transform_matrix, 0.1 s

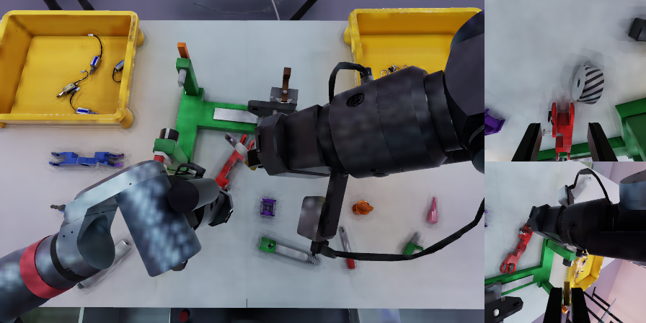R 248 -17 262, 2 70 -71, -13 71 70, 6. L 236 72 50, 26 -14 -96, 51 86 1, 44. Camera 143 3 602, 29 0 -96, 1 -100 0
right matrix: -0.992 -0.127 0.015 0.248 -0.080 0.707 0.703 -0.017 -0.100 0.696 -0.711 0.262; gripper: 0.006
left matrix: -0.823 0.507 0.256 0.236 0.487 0.862 -0.140 0.072 -0.292 0.010 -0.956 0.050; gripper: 0.044

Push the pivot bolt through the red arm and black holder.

right matrix: -0.992 -0.129 0.015 0.248 -0.081 0.706 0.703 -0.017 -0.101 0.696 -0.711 0.263; gripper: 0.000
left matrix: -0.822 0.510 0.254 0.239 0.490 0.860 -0.142 0.069 -0.291 0.008 -0.957 0.045
